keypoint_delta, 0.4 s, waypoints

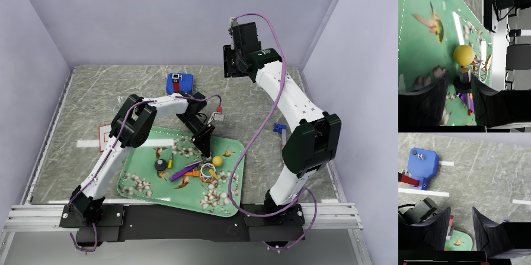R 128 610 636, -10 63 77, 99 -1 13, 39. L 47 843 428, 68 39 -61, -1 -84 -55, 37. Camera 878, 1 85 53, 100 -1 0

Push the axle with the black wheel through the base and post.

R499501500497498501506497502 L500493497500504498501507508
